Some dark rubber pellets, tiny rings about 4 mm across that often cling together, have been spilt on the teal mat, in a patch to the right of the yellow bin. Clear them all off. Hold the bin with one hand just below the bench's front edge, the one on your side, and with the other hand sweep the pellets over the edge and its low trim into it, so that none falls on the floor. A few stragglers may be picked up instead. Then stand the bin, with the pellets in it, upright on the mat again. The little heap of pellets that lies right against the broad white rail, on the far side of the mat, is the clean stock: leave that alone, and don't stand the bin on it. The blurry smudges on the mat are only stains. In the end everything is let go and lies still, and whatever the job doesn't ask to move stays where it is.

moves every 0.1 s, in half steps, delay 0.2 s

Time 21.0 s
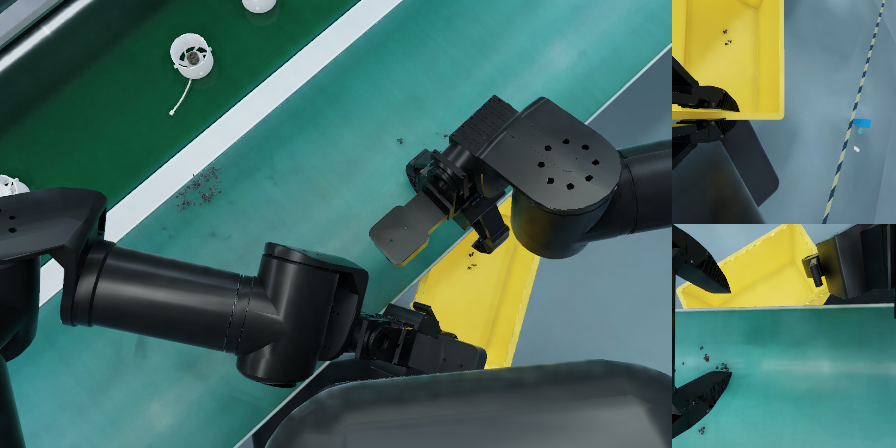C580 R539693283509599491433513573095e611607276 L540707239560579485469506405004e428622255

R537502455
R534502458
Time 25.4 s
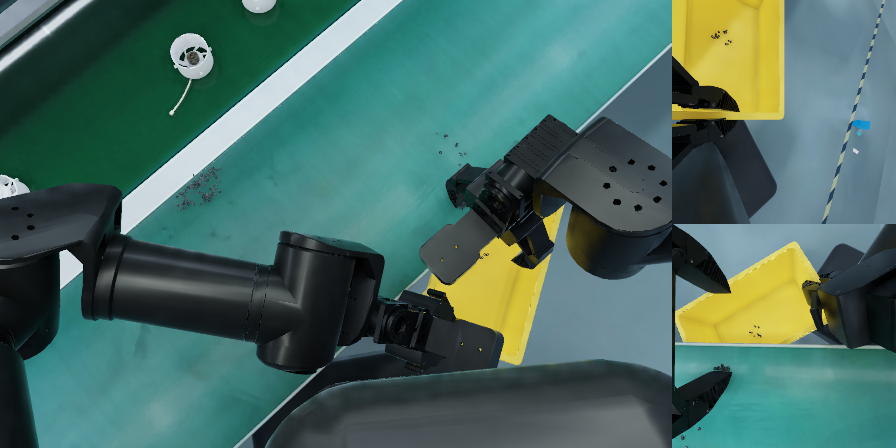C580 R552693279508599491433513573095e623604268 L545707243560579485469506405004e432624256

R522498472492500494500
R520496475492500494500
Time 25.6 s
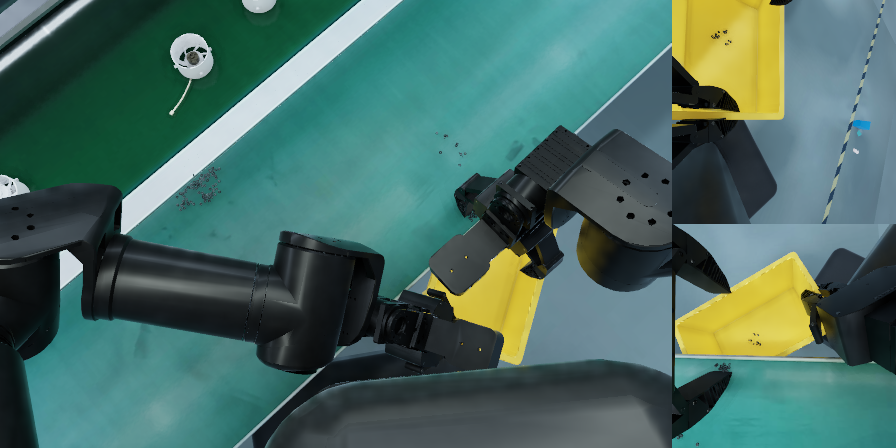C580 R554693276509599490433514573095e625604266 L545707243560579485469506405004e432624256

R519498477492500494500
R520498475491500491500
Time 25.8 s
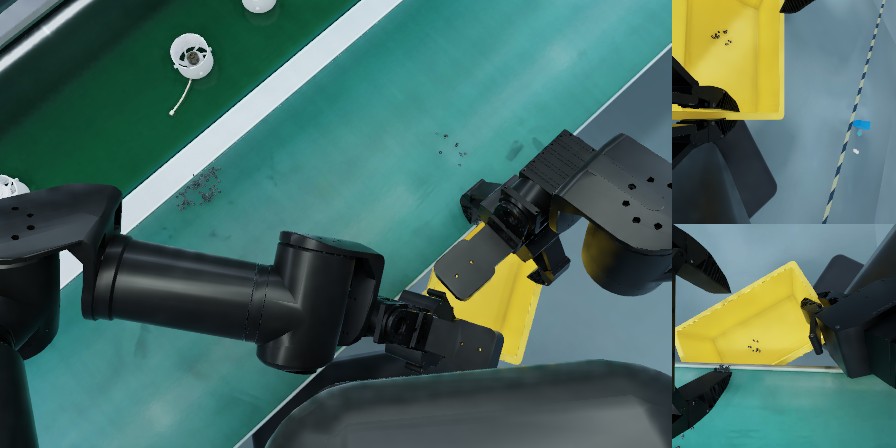C580 R556693274511599487433516573095e625603265 L545707243560579485469506405004e432624256

R502478504497500498500
R479456534
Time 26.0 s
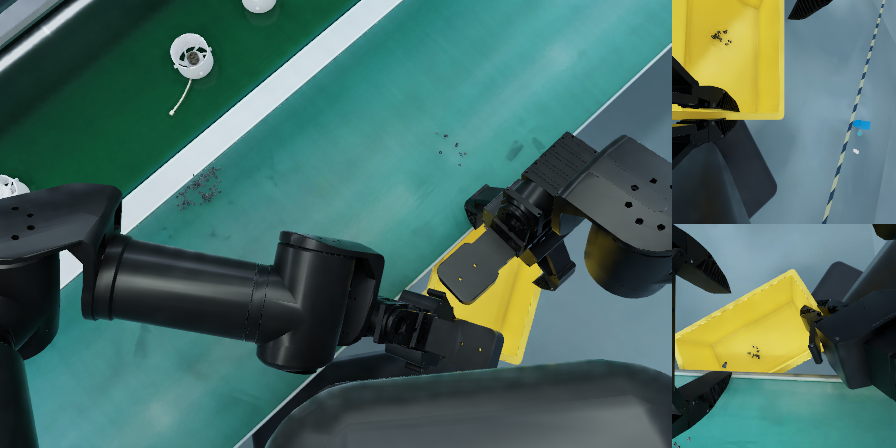C580 R558692271513598484434521572095e626603265 L545707243560579485469506405004e432624256

R450466585507500505500 L509500509
R426490619508500506500 L520500517
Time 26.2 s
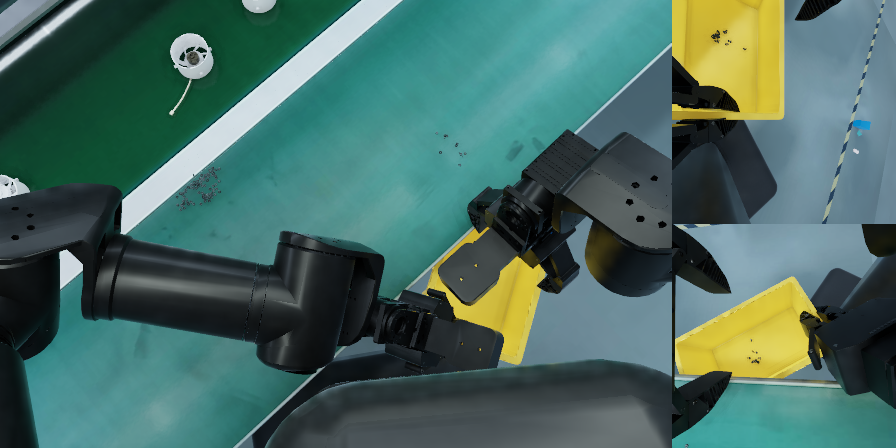C580 R558690272514597483434522572095e625602266 L545707243560579485469506405004e432624256

R423500634510502507500 L527500524e523512502
R425500631510502507500 L530500524e524512500
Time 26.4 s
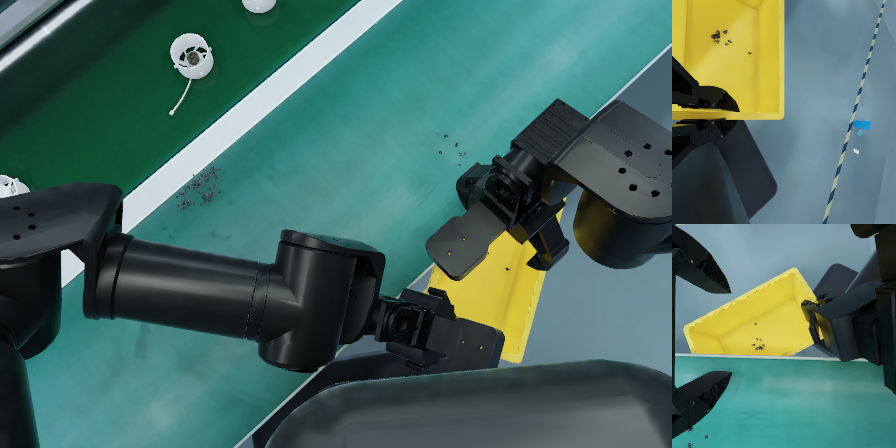C580 R552688280512598484433520572095e621602270 L546707244560579485469506405004e432624256

R449516594508500503500 L518502515
R467532557 L508500506
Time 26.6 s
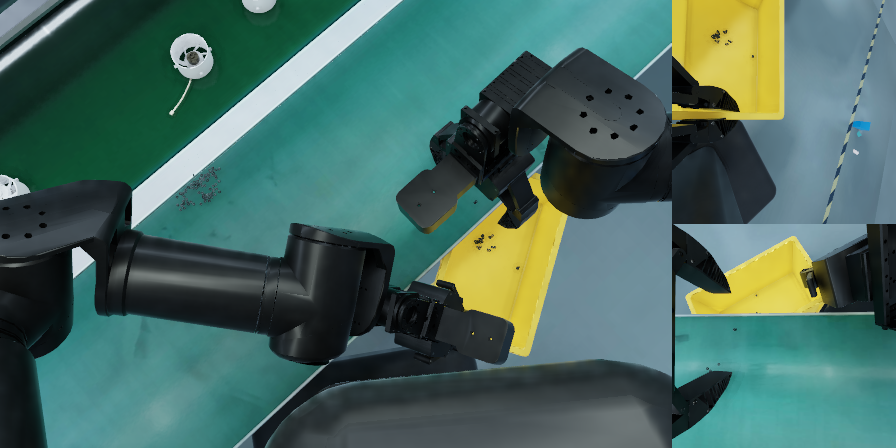C580 R544688293510599487433516572095e615603276 L548707246560579485469506405004e434625256

R493532517
R506522495
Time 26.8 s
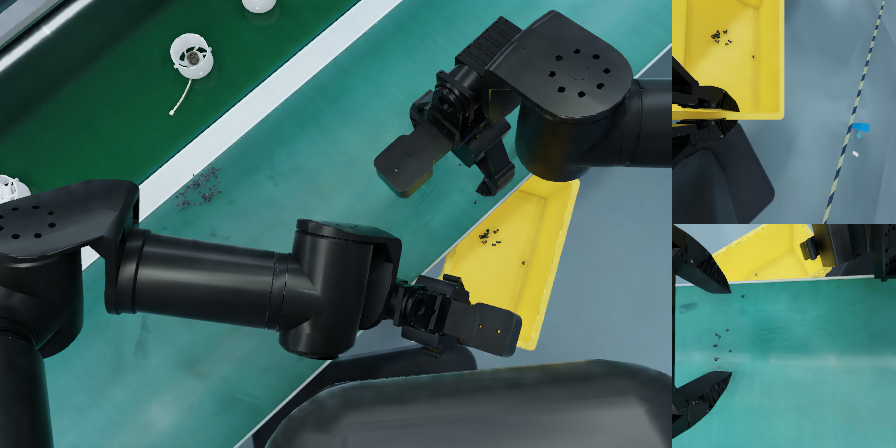C580 R539690302509599490433514573095e609605279 L550707247560579485469506405004e436625256

R521510478
R530504468
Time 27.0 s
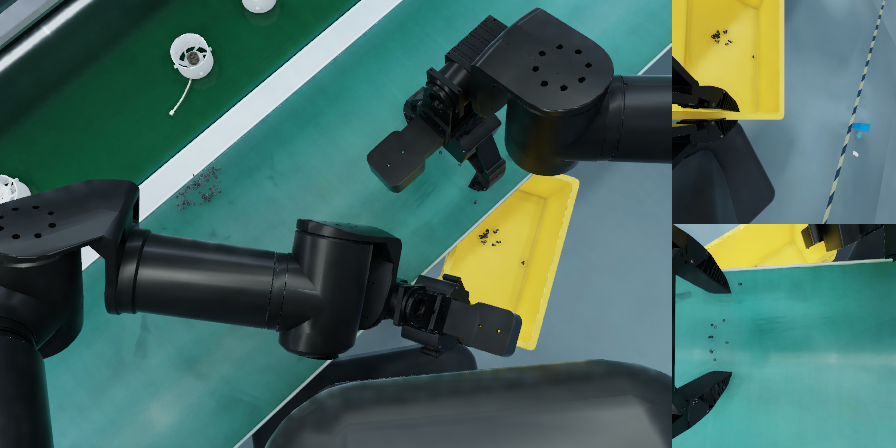C580 R538693303509599490433514573095e608606279 L550707247560579485469506405004e436625256

R536504459
R537504458
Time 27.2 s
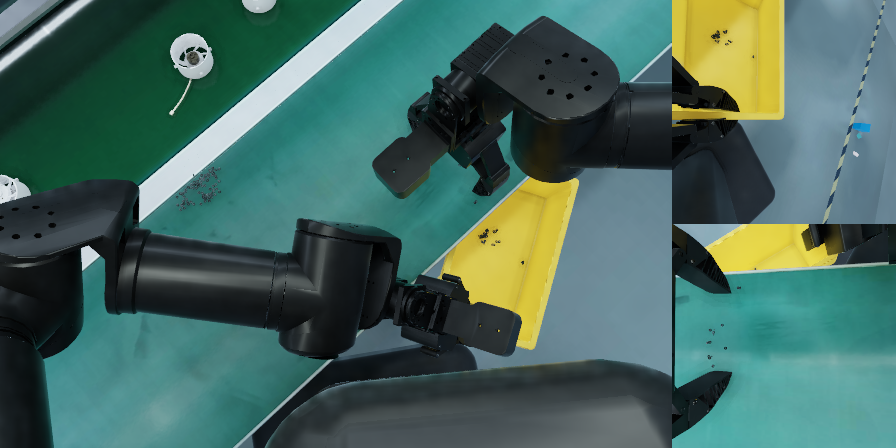C580 R540693301509599490433513573095e610606278 L550707248560579485469506405004e436625256

R538502456 Le499510492
R538502456 Le498510489
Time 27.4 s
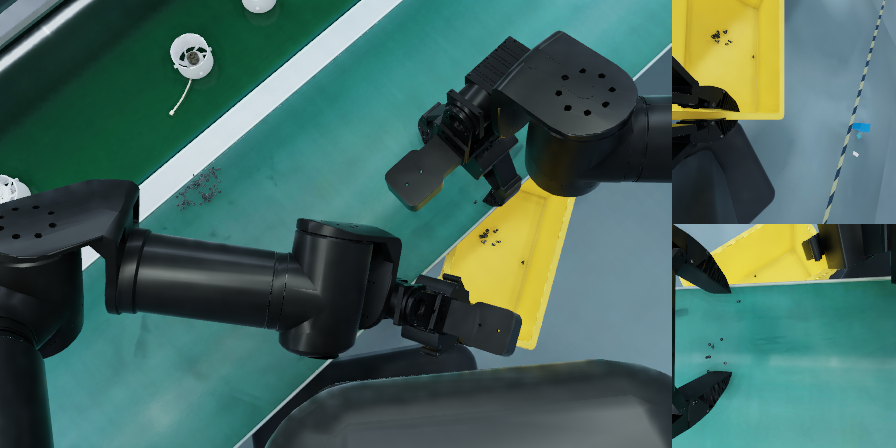C580 R544693298509599490433513573095e613605276 L550707248560579485469506405004e436626256

R536504457
R536504457
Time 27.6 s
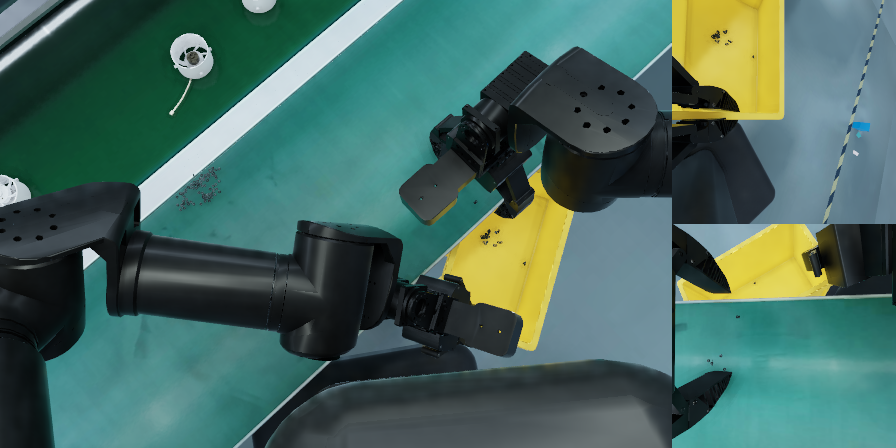C580 R547693294509599490433513573095e617604273 L550707247560579485469506405004e436626255

R537502455
R537502455
